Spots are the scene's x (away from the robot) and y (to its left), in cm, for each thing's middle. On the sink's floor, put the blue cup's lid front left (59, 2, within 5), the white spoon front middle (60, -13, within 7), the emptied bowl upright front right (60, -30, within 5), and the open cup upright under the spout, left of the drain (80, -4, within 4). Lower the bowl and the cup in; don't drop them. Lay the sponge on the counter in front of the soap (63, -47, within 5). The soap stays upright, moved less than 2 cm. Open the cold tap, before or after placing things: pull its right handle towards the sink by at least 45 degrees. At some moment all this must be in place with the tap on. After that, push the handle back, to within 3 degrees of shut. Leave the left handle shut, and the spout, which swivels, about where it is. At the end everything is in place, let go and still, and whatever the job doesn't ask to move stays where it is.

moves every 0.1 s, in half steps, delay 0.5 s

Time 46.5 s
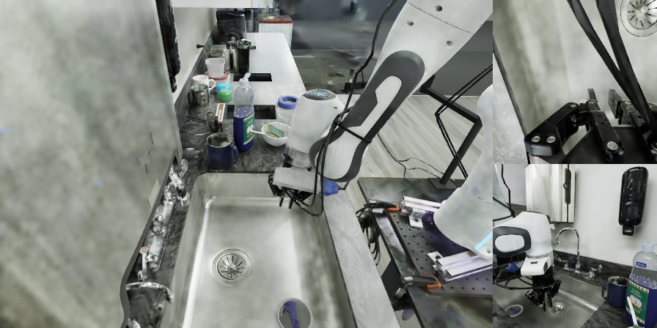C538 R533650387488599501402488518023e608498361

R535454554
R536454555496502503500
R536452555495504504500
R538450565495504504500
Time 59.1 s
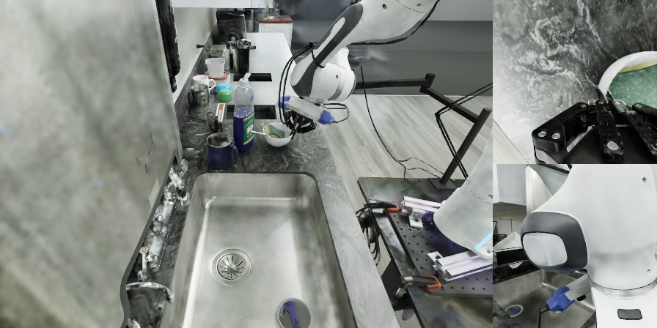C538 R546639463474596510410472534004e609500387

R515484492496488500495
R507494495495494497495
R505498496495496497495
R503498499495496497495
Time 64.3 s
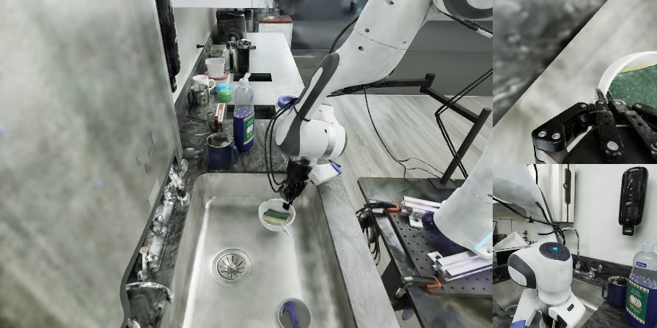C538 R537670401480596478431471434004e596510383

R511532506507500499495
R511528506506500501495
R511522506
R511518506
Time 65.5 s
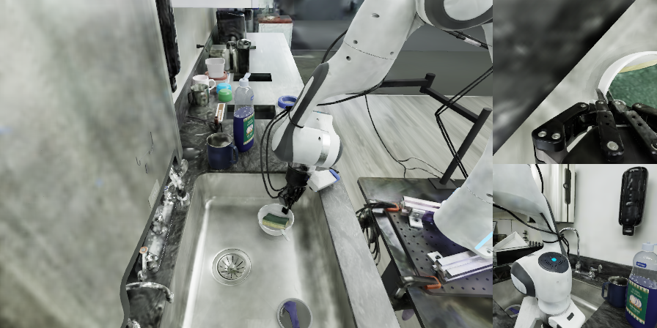C538 R537676402480596479431471434004e592515386

R504498500500500500509
R506492501500500500509
R509486500
R512476502
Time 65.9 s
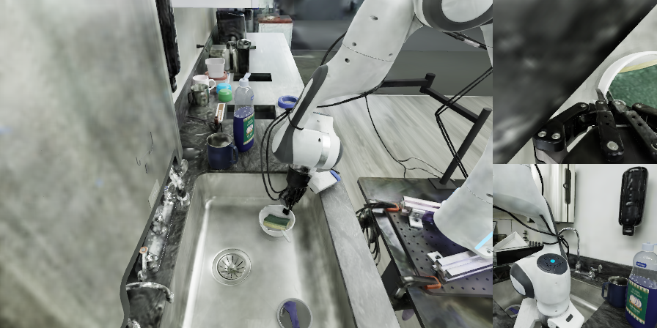C538 R538677402480596480431472434004e592515386

R514466503
R520440506
R526416507
R505406487497510494500
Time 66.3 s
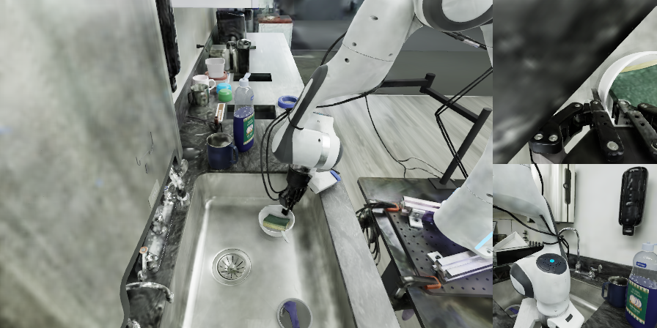C538 R538677402480596481431472433014e592515386

R481402463492522489500
R470420446489526487500
R473442440490526485500
R485462451490522485500
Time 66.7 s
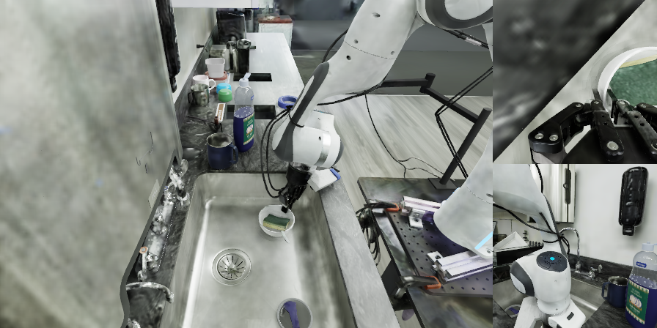C538 R537674404479596482431472433013e593514385

R495476466490520485500
R499482477490518488500
R498482483491514491500
R499484484491524486500
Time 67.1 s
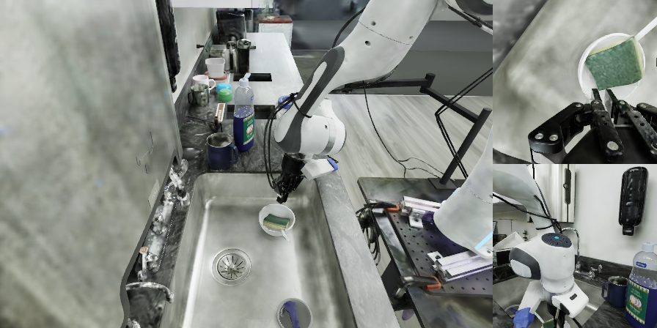C538 R531663402479596483425473440013e597507380

R500484482489534483500
R502486483489544478500
R504488484488548476500
R507490486488550476500
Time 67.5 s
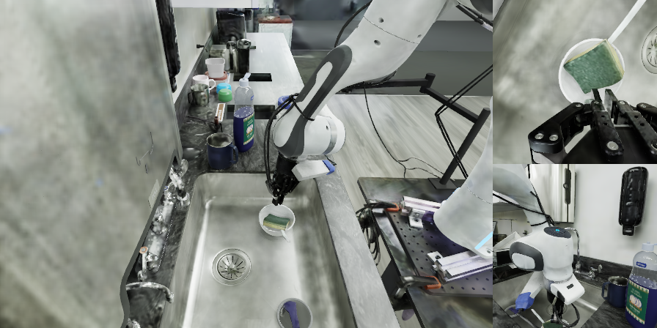C538 R528660398481597483418475448013e598506375

R510494489490550477500
R514498491491550475500
R514500494491550475500
R516504495489550474500
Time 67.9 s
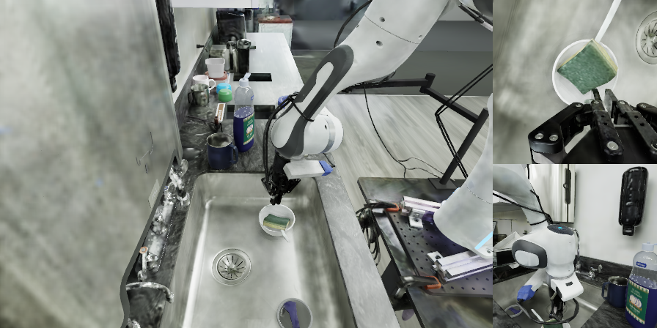C538 R526659397483597483410478463013e597506372

R515504497489550474500
R517504498490552472500
R517504498492552473500
R517504498492552473500
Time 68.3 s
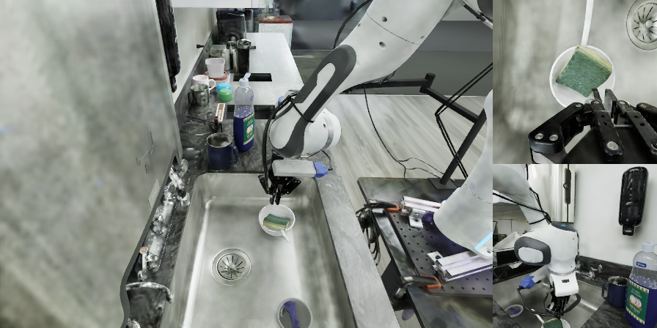C538 R526658396487598482402484488013e597506369

R518504496492550473500
R516502495494536477500
R515502497496520482500
R515500497496510486500
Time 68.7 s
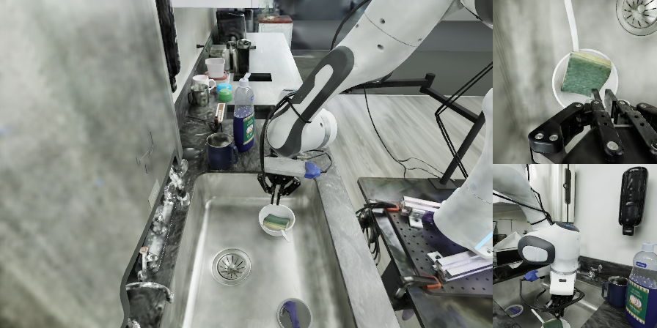C538 R526658396491598481401493514013e596507367

R516500495497506489500
R518498496497504489500
R516498495497504489500
R514498496497502492500
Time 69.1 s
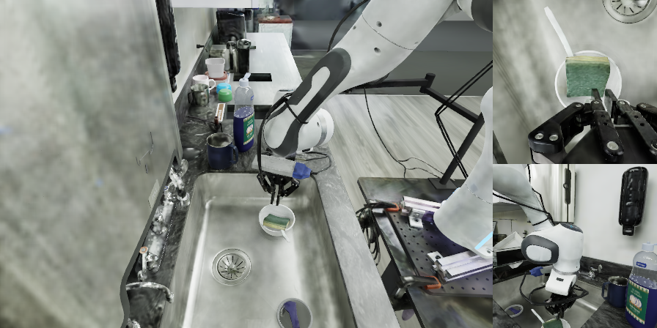C538 R526659396494598480406501535013e595508366

R508498497
R504498497
hold
hold
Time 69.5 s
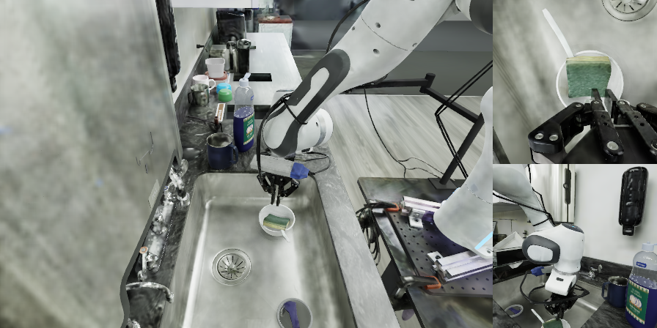C538 R527659396496598479408504538013e595508366

hold
hold
hold
R500520496500496500540
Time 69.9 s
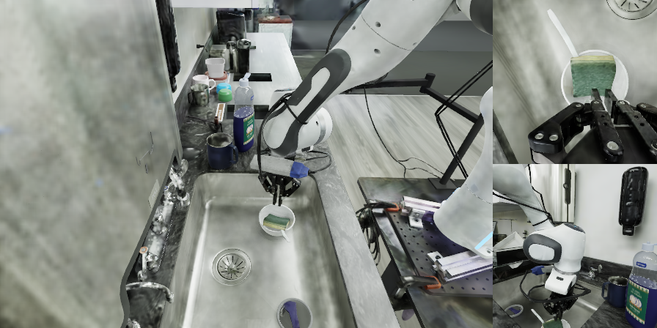C538 R528659395498598478408507539013e595508365

R500538491500494500540
R500538491500494500540
R497546492501492503540
R494548494500492504540
R491546495500492504539
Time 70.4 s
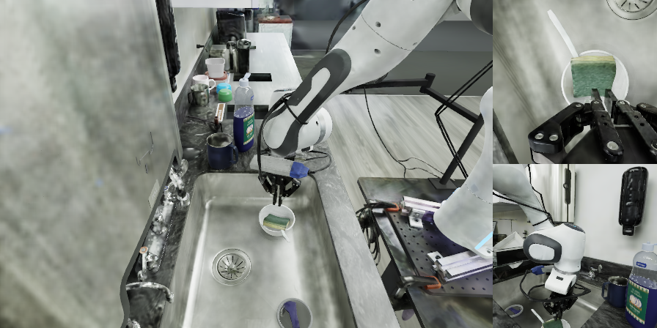C538 R528659395498598478408507539014e594508365

R489536499501494507530
R487534502501496507522
R487530502500496509513
R487528502500496509505
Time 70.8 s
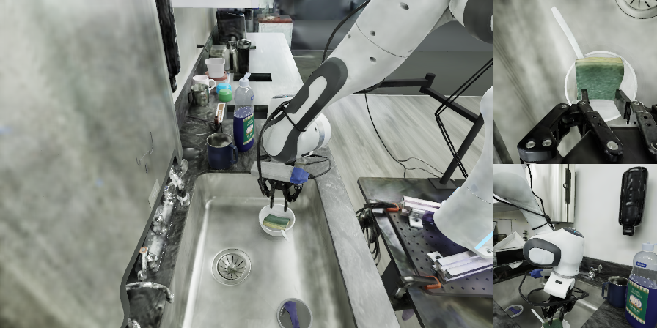C538 R530663394501598478407510536045e592511365

R488528501500496509500
R488528501501496507500
R488528501501496507500
R490524502501498507500
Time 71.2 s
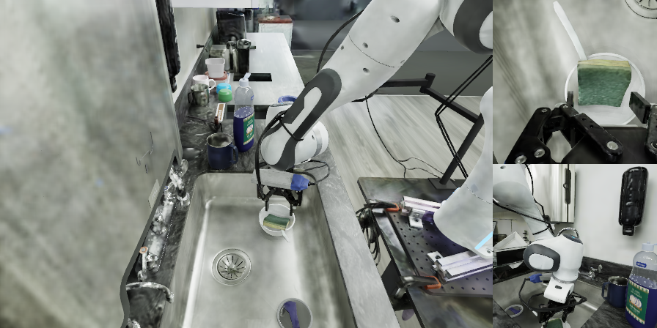C538 R530668392503598478406510533077e590514364

R489520503500498509500
R491514504500500509500
R490510506498500508500
R490508506498500508500
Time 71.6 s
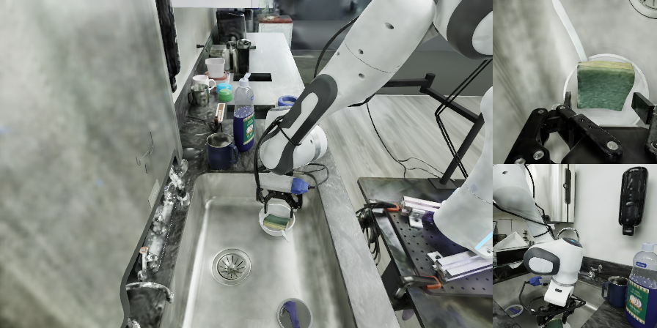C538 R530670392503598478406510532079e588515364

R491508504498500508500
R494508503499500506500
R496506503
hold
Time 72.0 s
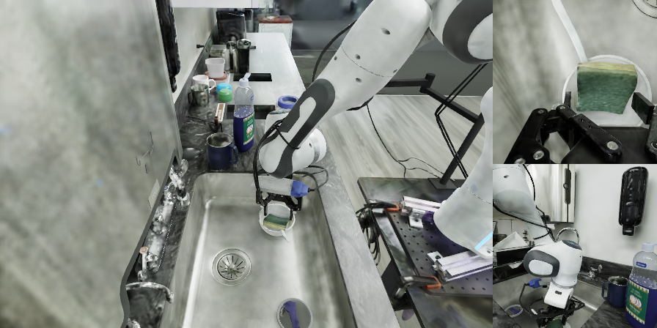C538 R530672392503598479405510531079e587517364

hold
hold
hold
hold
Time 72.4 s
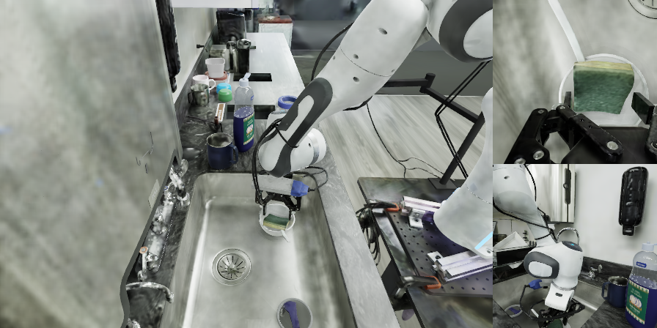C538 R529673392501597478405508531079e587517366

hold
R501506498
R501512498
R500518496
R500520496
R500522496
R499522497
R498522499
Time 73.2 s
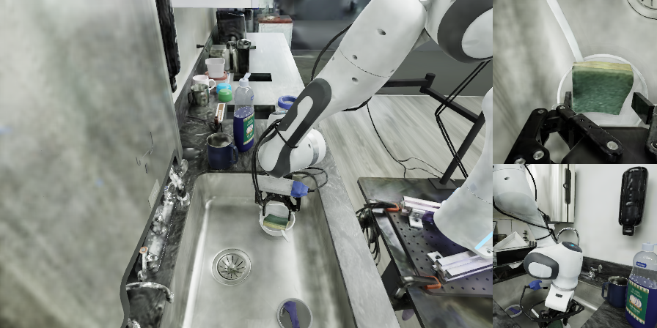C538 R528673392500597478405507531079e586517366

R498520499
R498514499
R497508501
R498504499
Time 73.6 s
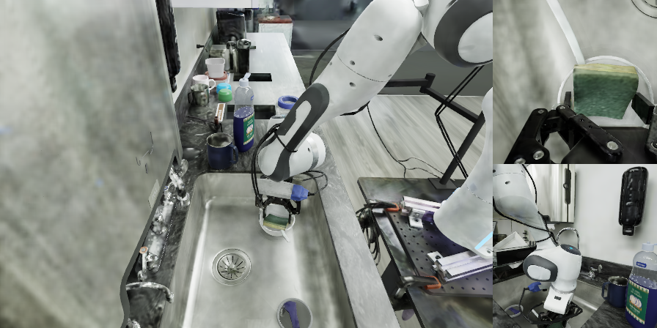C538 R529676391500598478405507531079e585519366

hold
hold
R499502502500500500460
R499502502500500500460
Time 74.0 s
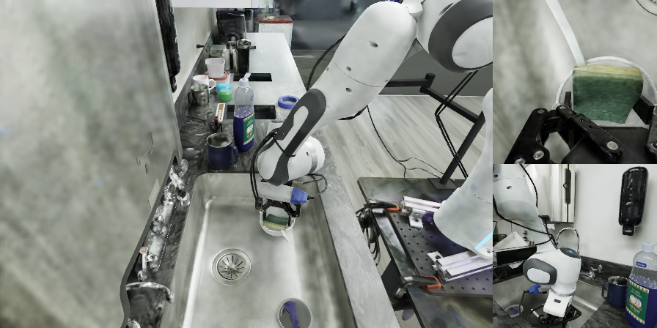C538 R529679391500598478405507531079e584521366

R499502502500500500460
R502502501500500500460
R502502501500500500460
R500502500500500500460
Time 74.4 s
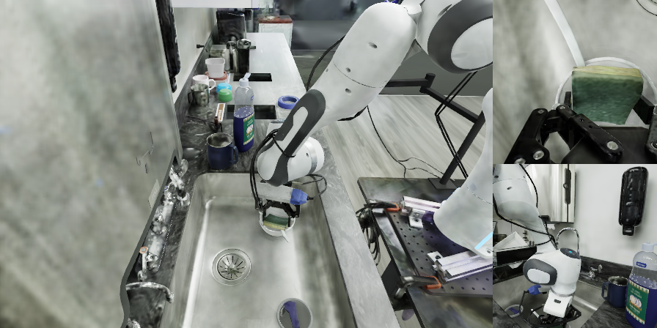C538 R528679391500598478405507531079e584521366

R500500500
hold
hold
hold
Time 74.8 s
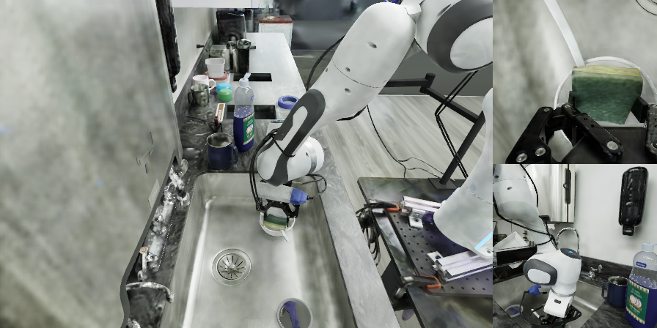C538 R528679391500597478405507531071e584521366

R501490498
R500478496
R499466493
R497456492
R498436490
R504422488
R512408486
R520400483498500495490
R525418482499500493490
R529442484497502492490
R531464485497502492490
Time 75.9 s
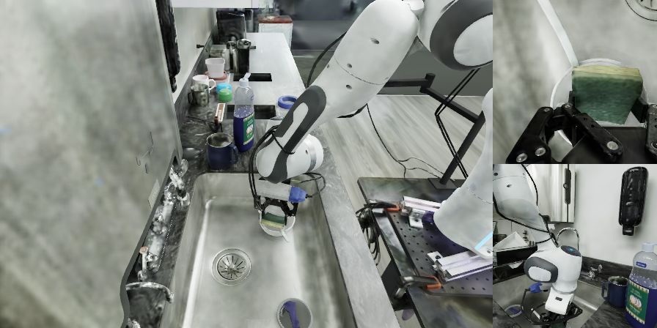C538 R526676391498598478405505531071e585519366

R532476487497502492490
R529482488497502492490
R526480489499502493490
R519480490
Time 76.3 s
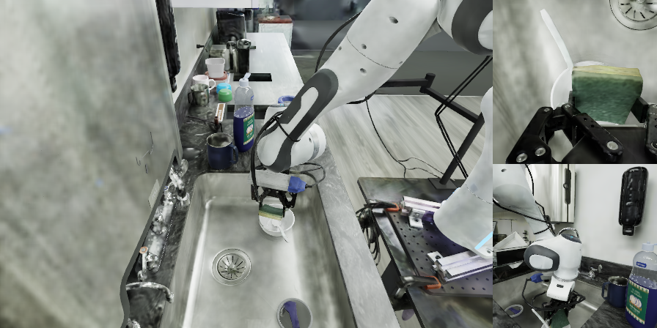C538 R524666391497598479405503530071e589514364

R512482490
R506488494
R503494499
hold
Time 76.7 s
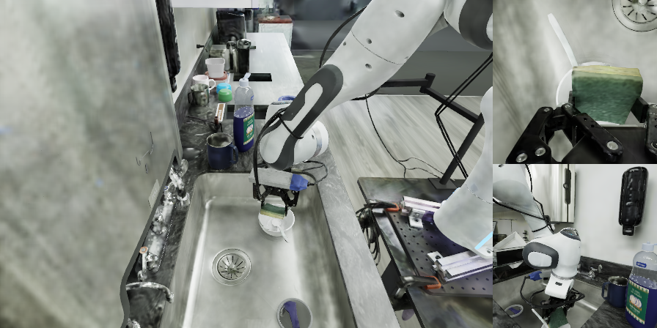C538 R526665390498598479405505531071e591512364

R498504504
R497506501
R497506501
R497506501
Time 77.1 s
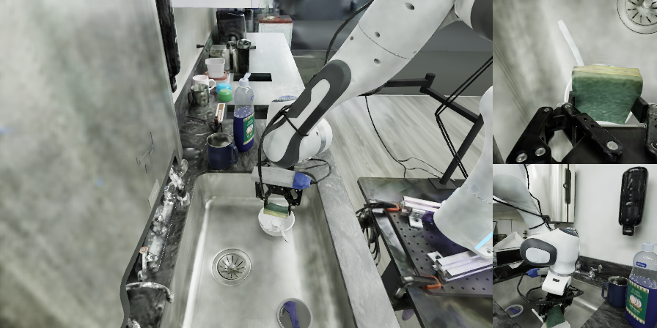C538 R528662389500598478405507531071e593510363

R497506501
R497506501
R497506501
R497506501
R499466527510498498490
R504426552522498498490
R506388575531500496490
R506362578535502498490
R512364583535504498490
R518376591535504498490
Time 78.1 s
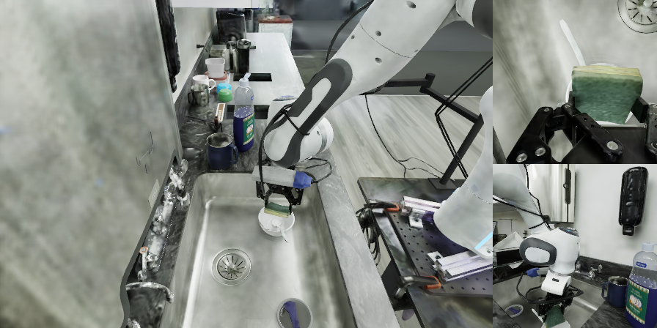C538 R529662389500598479405507531071e594509363

R517412593530502498490
R511444590526502498490
R506466587523502499490
R501482562517502498490
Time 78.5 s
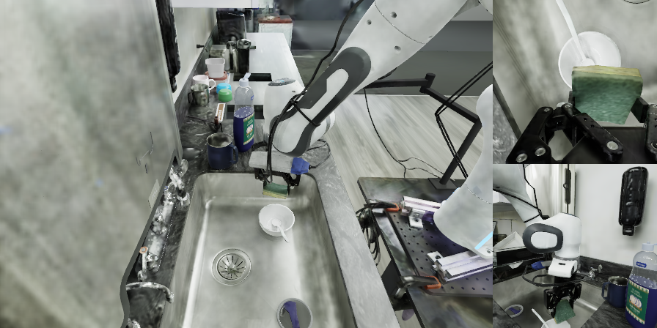C538 R528649403503600497405504530071e599505360

R491490568521500500490
R481498578525500500490
R476502593530498500490
R475502577525498500490
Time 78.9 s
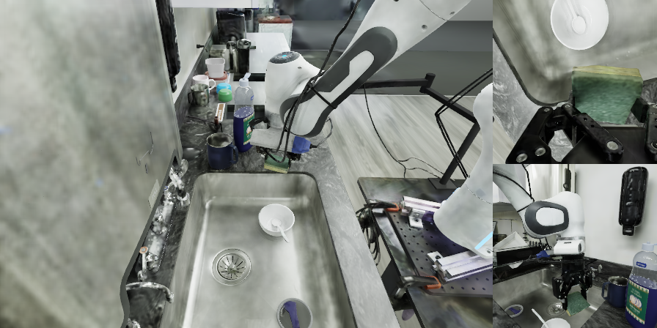C538 R529636418505599513405500532071e605500359

R473520567521498500490
R475532557515498501490
R475540552514498503490
R477542549510500503490
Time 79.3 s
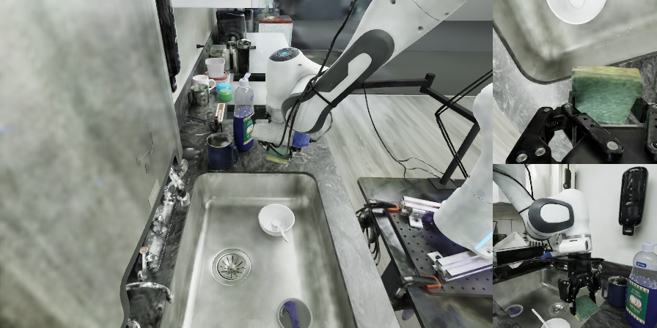C538 R531634428507598521405499533071e603501359

R477530535507500504490
R475528521504500505490
R474524511502500505490
R473524504501500507490
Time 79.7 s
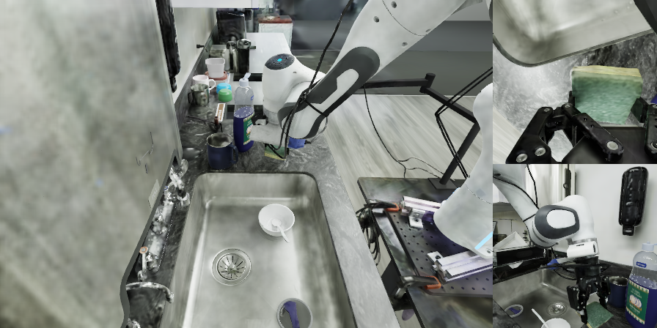C538 R530637437508595530405498532071e598506357

R476524503499500506490
R478524504498500508490
R478522504498500508490
R478522507499500506490
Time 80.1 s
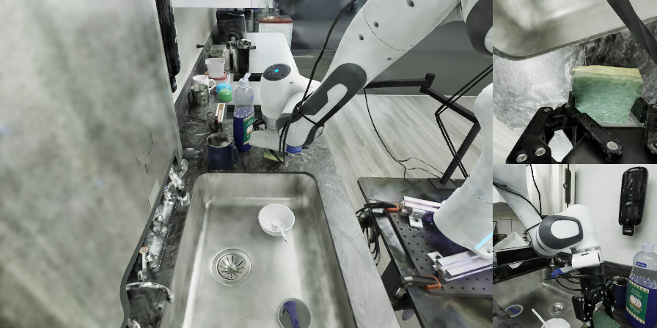C538 R531642442510594534405499532071e593510357

R478518507499500506490
R478512504501500507490
R478508504501500507490
R478504504499500506490
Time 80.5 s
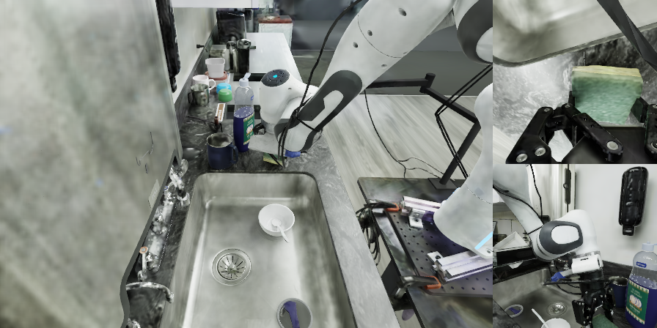C538 R530645441510594534405499532071e591512357

R478502502498500508490
R478502502498500508490
R483502502
R489502503
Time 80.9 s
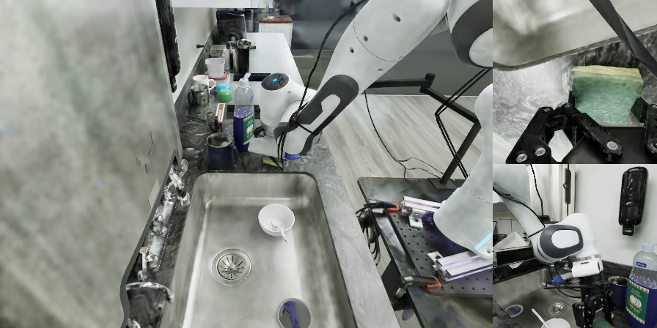C538 R530648442510594534405499532071e590513358

R496502503
hold
hold
hold
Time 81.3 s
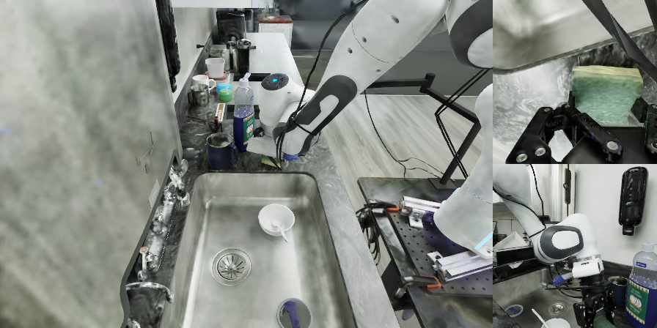C538 R528648442508594533406496533071e590514358

hold
hold
R501496498500500500514
R501494498500500500511
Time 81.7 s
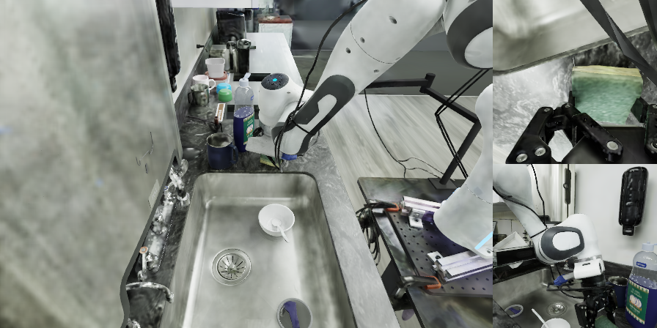C538 R527648442507594533405495532071e589514359

R499464493500500500511
R499434486500500500507
R503428456492494498500
R510432421484488496500
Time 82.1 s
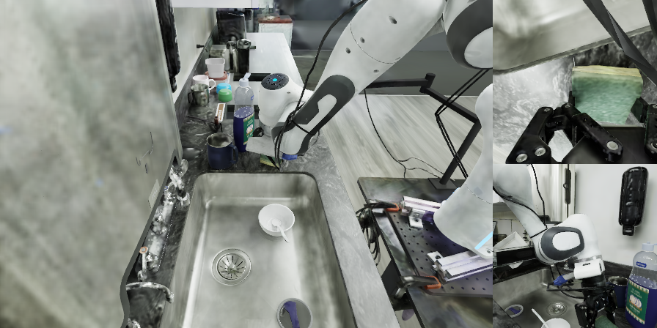C538 R527648442507594533405495532071e589514359

R519450422483490493500
R529472411479486493500
R536490406475484491500
R537504395471480491500
